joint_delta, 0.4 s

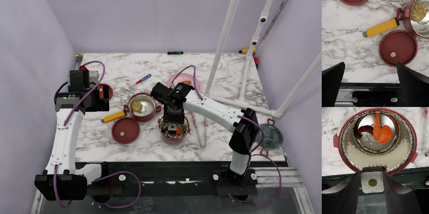R joints 53 106 98 -76 11 59, 211 -17 146, 21 -2 -98, -9 -100 0, 38. L joints -1 67 73 -62 -1 0, 259 310 225, 57 1 -82, 2 -100 0, 86. Camera -169 51 972, 49 -2 -87, -1 -100 1

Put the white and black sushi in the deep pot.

R498490476496516530493
